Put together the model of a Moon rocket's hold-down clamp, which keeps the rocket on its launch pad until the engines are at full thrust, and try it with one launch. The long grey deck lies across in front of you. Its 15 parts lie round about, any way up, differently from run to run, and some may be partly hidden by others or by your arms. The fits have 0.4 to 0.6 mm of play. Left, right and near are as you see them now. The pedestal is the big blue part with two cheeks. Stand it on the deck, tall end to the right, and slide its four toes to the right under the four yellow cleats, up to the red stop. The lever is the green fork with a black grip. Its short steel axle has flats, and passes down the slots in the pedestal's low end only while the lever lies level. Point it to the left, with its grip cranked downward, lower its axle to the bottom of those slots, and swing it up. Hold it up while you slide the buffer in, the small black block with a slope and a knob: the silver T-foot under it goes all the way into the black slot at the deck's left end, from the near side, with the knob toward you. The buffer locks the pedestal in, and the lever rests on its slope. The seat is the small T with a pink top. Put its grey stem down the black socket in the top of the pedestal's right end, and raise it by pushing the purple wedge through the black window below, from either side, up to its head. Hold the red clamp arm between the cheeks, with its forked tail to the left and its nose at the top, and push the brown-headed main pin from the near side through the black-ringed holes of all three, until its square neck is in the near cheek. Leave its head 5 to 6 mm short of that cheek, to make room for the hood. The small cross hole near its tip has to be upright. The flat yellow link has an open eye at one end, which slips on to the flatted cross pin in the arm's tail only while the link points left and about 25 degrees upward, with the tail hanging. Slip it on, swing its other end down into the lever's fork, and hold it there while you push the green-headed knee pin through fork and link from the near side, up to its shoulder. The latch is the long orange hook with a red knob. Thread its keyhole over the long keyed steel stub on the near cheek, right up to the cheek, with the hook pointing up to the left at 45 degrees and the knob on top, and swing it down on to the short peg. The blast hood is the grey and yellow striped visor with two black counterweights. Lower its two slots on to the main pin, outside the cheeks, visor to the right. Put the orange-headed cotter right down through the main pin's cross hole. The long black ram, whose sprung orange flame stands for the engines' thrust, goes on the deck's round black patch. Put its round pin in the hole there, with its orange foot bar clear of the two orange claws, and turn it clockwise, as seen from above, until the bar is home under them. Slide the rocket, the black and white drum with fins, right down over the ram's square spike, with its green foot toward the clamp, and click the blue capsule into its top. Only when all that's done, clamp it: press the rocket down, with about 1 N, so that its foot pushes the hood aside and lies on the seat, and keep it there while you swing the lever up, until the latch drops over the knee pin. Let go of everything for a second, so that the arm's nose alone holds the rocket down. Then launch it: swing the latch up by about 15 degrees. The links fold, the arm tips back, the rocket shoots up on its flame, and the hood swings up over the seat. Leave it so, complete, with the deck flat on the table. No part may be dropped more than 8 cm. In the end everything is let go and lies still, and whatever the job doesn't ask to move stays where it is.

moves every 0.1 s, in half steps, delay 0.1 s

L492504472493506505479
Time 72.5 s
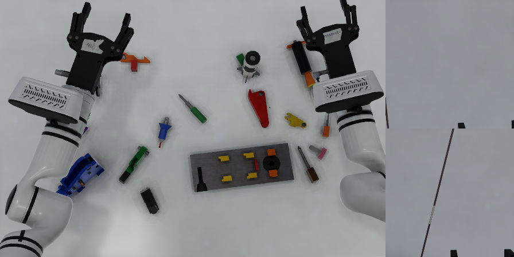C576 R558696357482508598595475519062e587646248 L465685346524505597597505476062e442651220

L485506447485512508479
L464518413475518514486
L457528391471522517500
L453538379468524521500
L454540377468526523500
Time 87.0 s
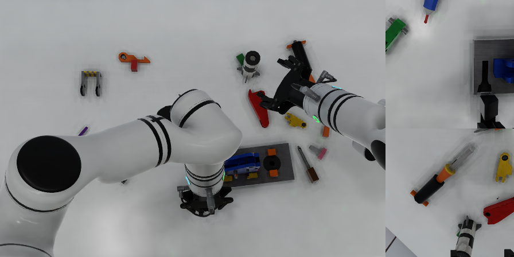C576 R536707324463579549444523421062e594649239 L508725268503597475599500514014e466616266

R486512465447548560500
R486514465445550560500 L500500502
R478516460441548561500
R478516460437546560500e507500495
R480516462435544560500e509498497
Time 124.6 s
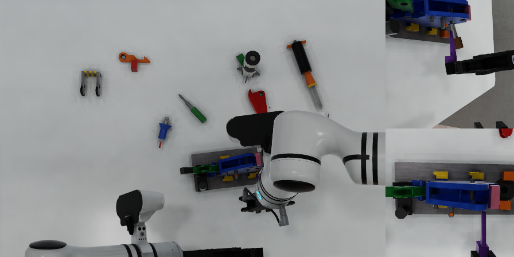C576 R534722269503599489599499515011e580618273 L528705249586550507550413504021e418627235

R500498502
hold
hold
hold
R497498504
R497498506498500502490
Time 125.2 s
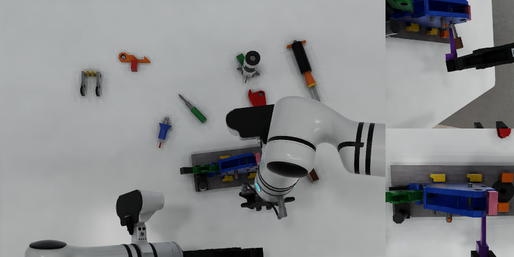C576 R534722270504599486599498514011e578618273 L528705249586550507550413504021e418627235

R498500510
R500500514
R500500514
R498500514
R498500510
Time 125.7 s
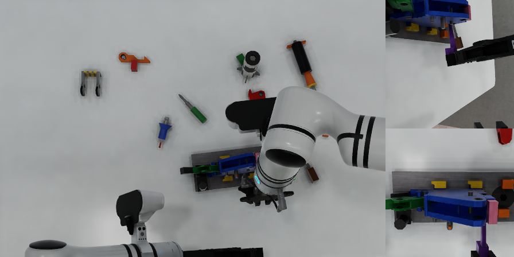C576 R534722272503599485599499514011e578618273 L528705249586550507550413504021e418627235

R497500516
R500500500
R500500500
hold
R501500504
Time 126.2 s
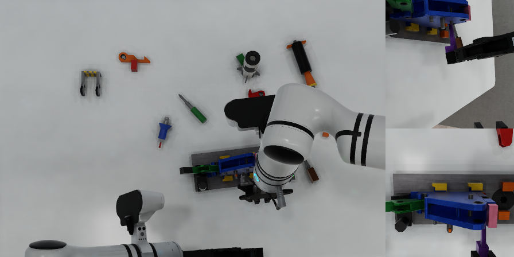C576 R533722273503599485599499514011e577618273 L528705249586550507550413504021e418627235

hold
hold
R500500498
R501500494498498500490
R502500498
R499500504
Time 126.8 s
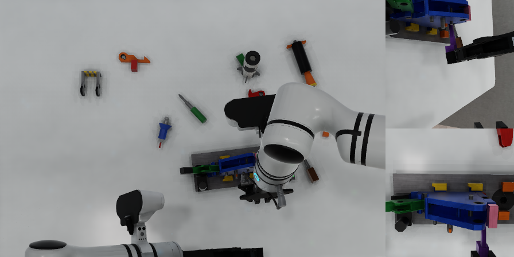C576 R533722273503599485599499515011e577618273 L528705249586550507550413504021e418627235

R499500508
R499500508
R498500510
R498500512
R498500510
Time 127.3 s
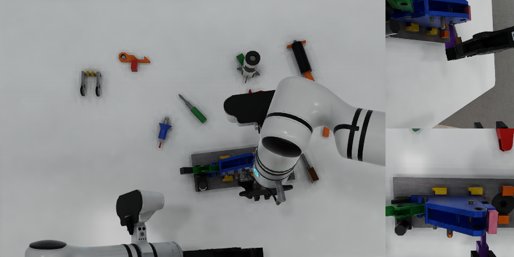C576 R533722275503599484599499515011e576618273 L528705249586550507550413504021e418627235

R498500510
R498500512
R498500510
R498500510
R498500512
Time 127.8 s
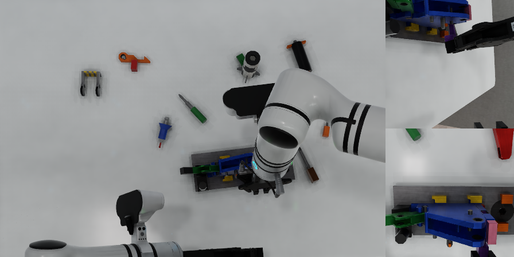C576 R533722278503599484599499515011e575618273 L528705249586550507550413504021e418627235

R498500510
R498500510
R498500512
R498500510
R498500510
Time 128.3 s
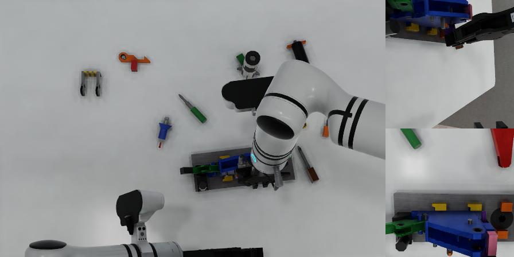C576 R532722280503599485599499515011e574618273 L528705249586550507550413504021e418627235

R498500512
R498500510
hold
hold
hold
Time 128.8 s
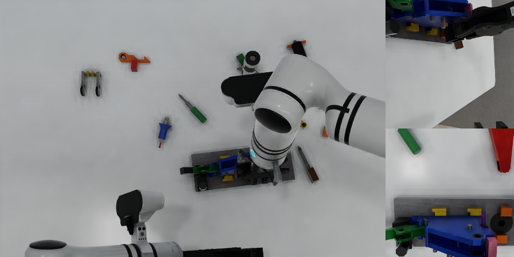C576 R532722282503599484599499515011e572618273 L528705249586550507550413504021e418627235

hold
R500500502500500500514
R500500502500500500508
R500500502500500500506
hold
R500476502
R499452506
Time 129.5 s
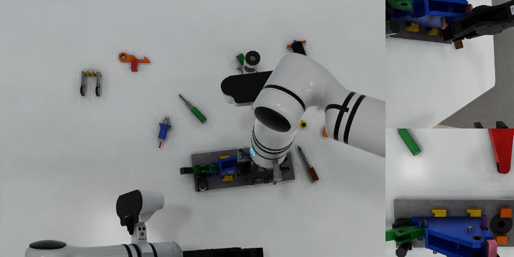C576 R532721282504599484599499515019e573617273 L528705249586550507550413504021e418627235

R498428514
R497416516
R501428553518500503532
R506446588534502506532
R510490607541500507522
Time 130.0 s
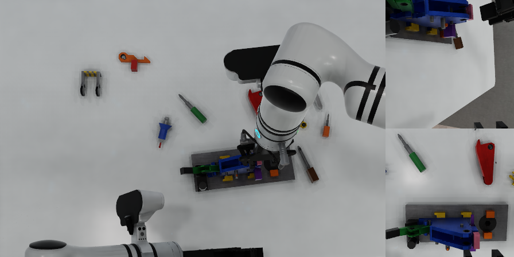C576 R532705290502600492599499514038e576608276 L528705249586550507550413504021e418627235

R510526609541498507500
R512552583532500503500e518542489
R509562564526502504500e509552485
R503556533513502504500
R507542521508500501500
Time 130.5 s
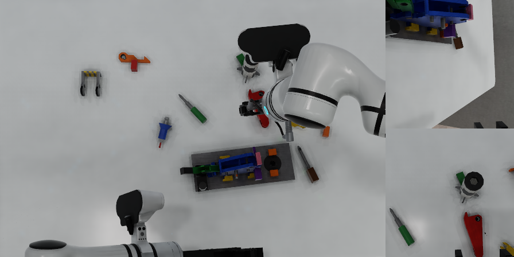C576 R533712313497597523599500513050e581612275 L528705249586550507550413504021e418627235

R504520511
R506508503
hold
hold
hold
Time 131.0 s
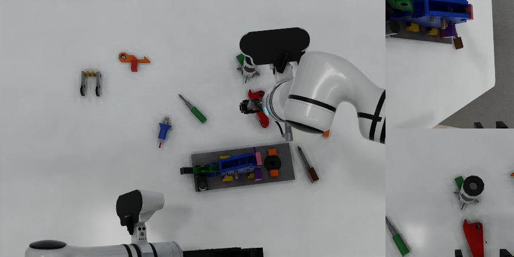C576 R534716316497597526599500513050e580615274 L528705249586550507550413504021e418627235

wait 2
R499520516500500500492
R496540534500500500492
R497554542500504498494
R497560544
R497550528
R501538518
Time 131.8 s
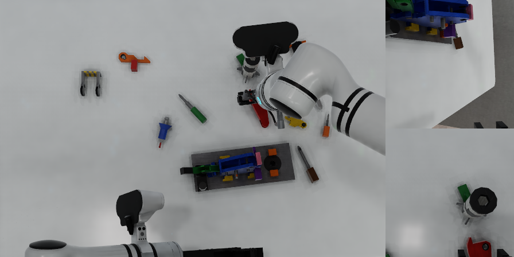C576 R533727323498597525599499514043e571621271 L528705249586550507550413504021e418627235

R501520508
R499508504
R500500502502500500460
R498498502500500502460
R498500502500498500468
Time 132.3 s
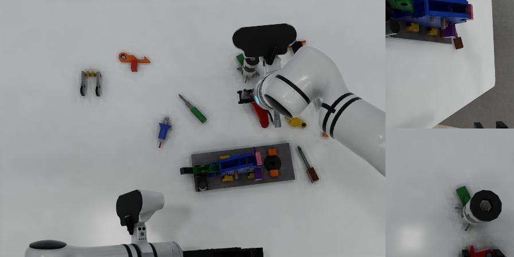C576 R533731325498597526599499513033e566624269 L528705249586550507550413504021e418627235

R502498502500502500468
R498500500500500500468
hold
hold
hold
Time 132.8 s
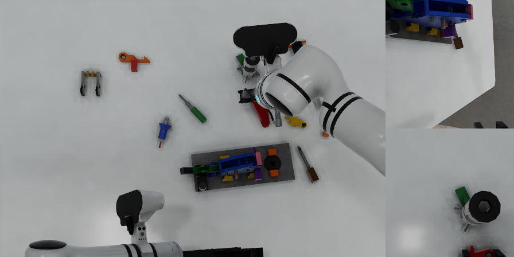C576 R534731325498597526599499513033e567624269 L528705249586550507550413504021e418626236

hold
R498474500 L492498523508502503500
R498450500502502502490 L484496546515504507500
R499446496502524527490 L470494580524506512500
R496458485502546549490 L461492597530508517500
R501466480502558561490 L457490612535510520500
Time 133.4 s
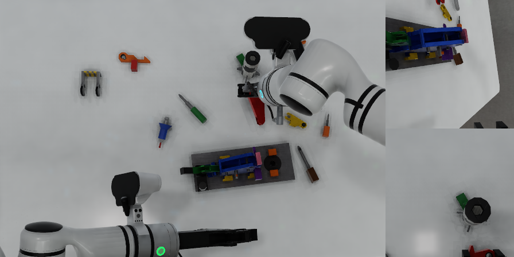C576 R532723325489595528599512498033e578621271 L525704260584554510555416494021e419622240

R492468474501562569490 L454490616535510520500
R492470472500564571490 L454490618535510520500
R492468474503566569490 L456488618537510518500
R490470474502558563490 L463488601532508515500
R488474474498552559490 L467490586526506514500
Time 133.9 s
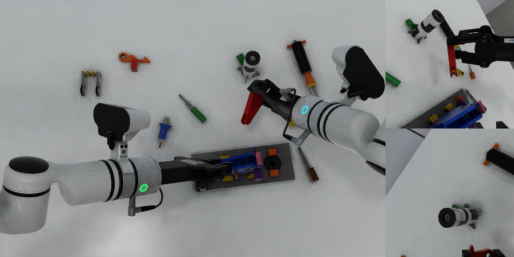C576 R531715321458578547560563451033e607633253 L514702287575562522565432466021e421612249

R492480485499540544490 L478492561518506511500
R496488489499530530490 L484494546515504507500
R499492496501516516490 L492498521508502503500
R498498498499506506490 L497498508
hold
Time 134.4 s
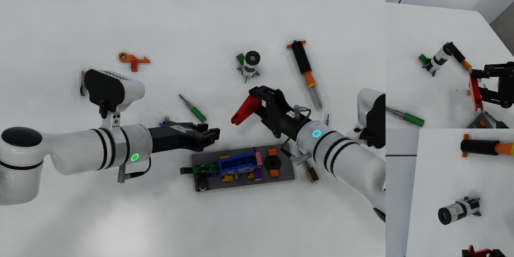C576 R530712317451565559525575439033e608646232 L509701299572564528569442457021e423609252

hold
hold
hold
L514506511
L527512523
L545520534
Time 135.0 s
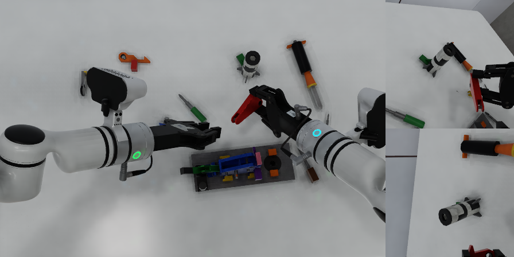C576 R530712318452565559525575439033e608646232 L511702301572564528569442457021e425609253

L552526541
L551528533500502500500
L545528524
L532524513
L525520508
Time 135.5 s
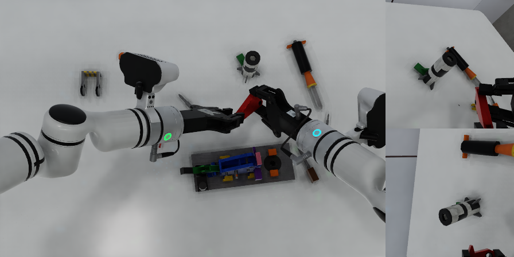C576 R530712318452565559525575439033e608646232 L521708309572564527569442456021e436615259

L515512505
L510506502
L504502501500500500479
L500500500500500500479
L500500500500500500489
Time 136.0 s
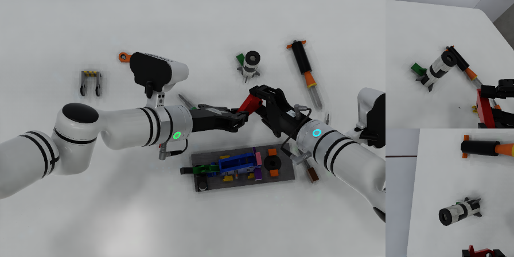C576 R530712318452565559525575439033e608646232 L524710309572564527569442456012e440618260

L500500500500500500489
L500500500500500500489
hold
R500500500500500500514
R500500500500500500508
R500500500500500500507
hold
R513484484
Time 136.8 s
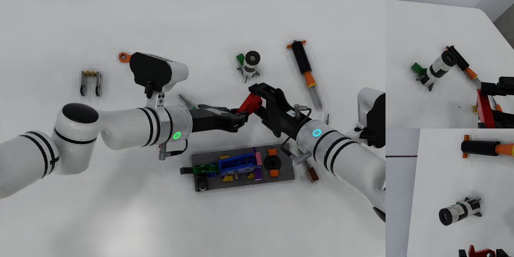C576 R530711318452565559525575439041e609645233 L524710309572564527569442456012e440618260

R525468470
R542478456496478485489
R545492449493456470489
R555504452493440458492 L496488487512514500490
R553510450491434456500 L492476472526526500490
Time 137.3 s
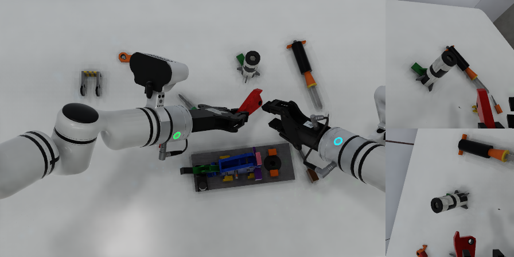C576 R536707307449573546546568443031e619632239 L524710309572564527568443453012e439618259

R558514457491432454500e486334630 L483472455540538501490
R560514459491434454500e458366605 L477474443551548500490
R561514464494434452500 L474482437555554499490
R558514457490436454500 L474490435559556498490
R552512456487436455500 L475506443551548498490
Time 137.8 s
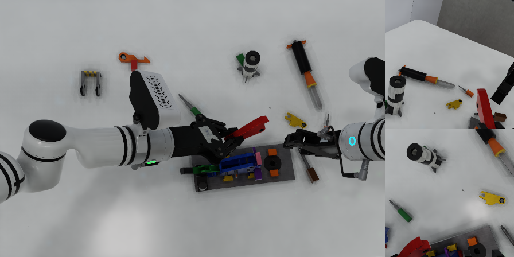C576 R548711294464593510591537483030e615602265 L521703296582554519537475411012e429621252

R550512456489436456500e446508534 L478518452540540501490
R544512457490444460500e449520524 L489528472522522500490
R534510457489450466500 L496534487508508499490
R523506471492462476500 L501524496
R521506481495474483500 L503508496
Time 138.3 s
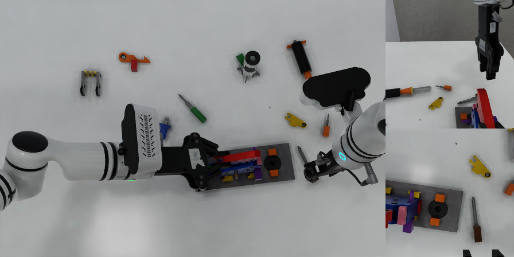C576 R559713283498600491595505531030e602602272 L517708288586550512514500401012e429628247

R513504492498490489500e492516501
R505502497e501516496
hold
hold
hold
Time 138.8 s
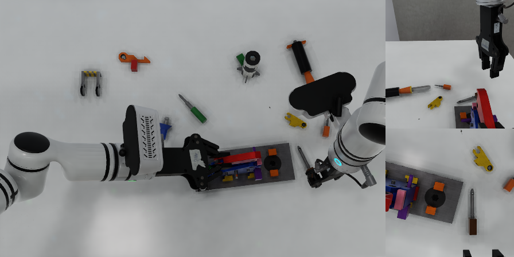C576 R561714282505599490592499538030e598604273 L517709288586550512514500401012e430628247

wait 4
R496524510500500500492
R493548519500500502492
R493566517500500502495
R497572516
R499560506e485560483
R502544500e493550481
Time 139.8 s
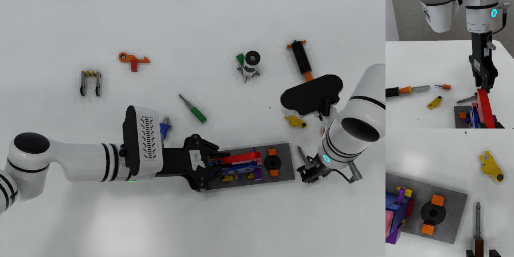C576 R560727285504599490592500539023e595613272 L517709288586550512514500401012e430628247

R499524494
R498510498
R500502502500500500478
R498500502500500500478
R498498502502500500488
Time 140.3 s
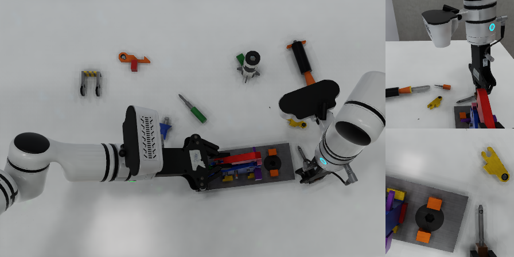C576 R560731285505599489592500538012e594619270 L517709288586550512514500401012e430628247

R498498500502500500489
R500500500500498500489
R502500500500500500489
hold
hold
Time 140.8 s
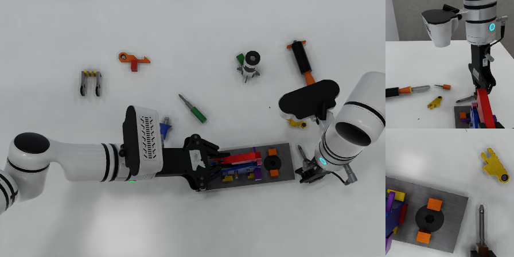C576 R560731285504599490592500538011e594618270 L517709288586550512514500401012e430628247

hold
hold
R500476500 L476500498
R498452500 L452500496
R479422492502502500490 L421504497
R463406482504506501490 L409502497
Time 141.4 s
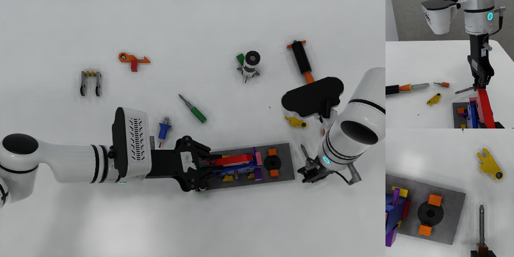C576 R560725284505599490593499537011e595615271 L512708287586549511513499401012e428628246

R439406463506510503490 L459502501
R427412453508514503490e486468514 L515502505
R408442442508514503490e459494513 L558496504
R399470436509516506490 L566496505
R413514441507512505490 L556496503
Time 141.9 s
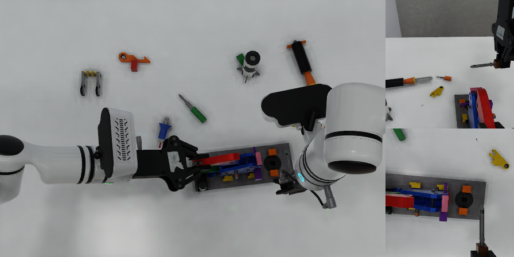C576 R543706275502600496598499520011e592607275 L510709287586550513515500401012e427628245

R433544454506508503490 L544498501
R463548478 L524500500
R480538499 L511500498
R496520512
R500506502
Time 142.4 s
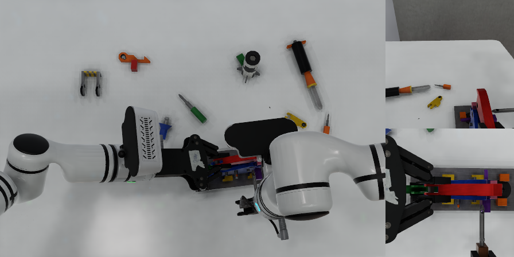C576 R531714268500600499599500515011e581614274 L517709288586550512514500401012e430629246

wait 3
L502502500
L502504500
L500506500
L498506500
L498506500
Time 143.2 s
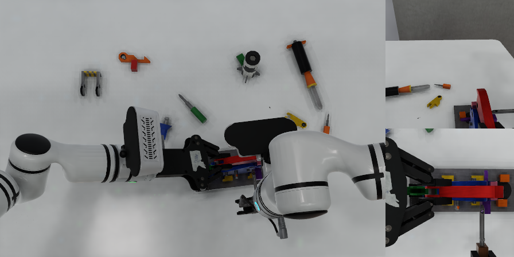C576 R531714269500600499599500515012e581615274 L517710288586550512514499401012e430629246

L500510500
L500514500
L500512500
L500512500
L498514500
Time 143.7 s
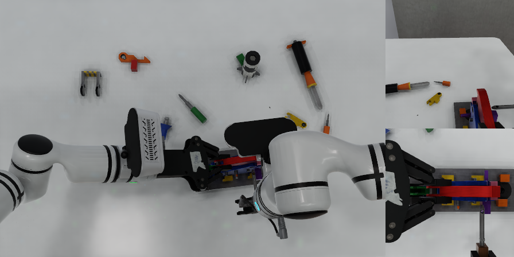C576 R531715269500600499599500515012e581615274 L517712288586550512514500401012e432631246

L498512500
L500506500
hold
hold
hold
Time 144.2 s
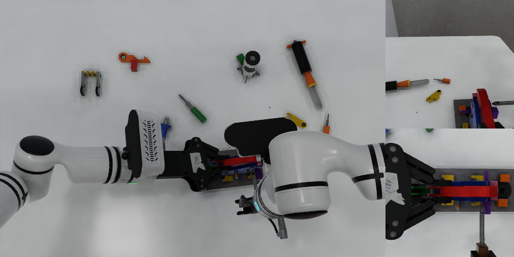C576 R531715268500600499599500515012e581615274 L517714288586550512514500401012e434632246

R498502502 L498500500
R497504504 L498500500500500498490
R498504510
R498502514
R497500516
R497500516
R498500514
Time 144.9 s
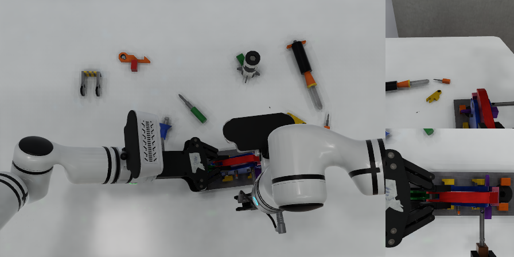C576 R531715270500600498599500515012e580615274 L517714288586549512514500401012e434633246

R500500500500500500490
R500500500
hold
hold
hold
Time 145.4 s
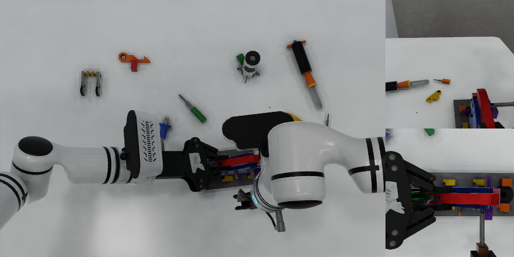C576 R530715270500600498599500515012e580615274 L517714288586549512514500401012e434633246

R502500498
R503500494504500501490
R502500498
R502500500
R501500508
R500500510
R498500512
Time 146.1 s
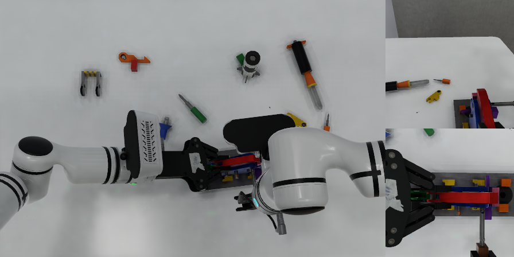C576 R531715270500600500599500515012e580615274 L517714288586549512514500401012e434633246

R497500516
R497500516
R496500522
R497498520
R497498516
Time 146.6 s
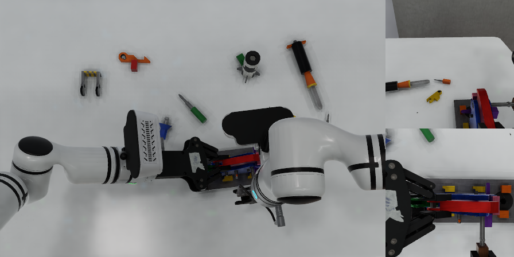C576 R530715273500600500599500515012e580615274 L517714288586549512514500401012e434633246

R498498514
R497498518
R497500516
R497500518
R499498520
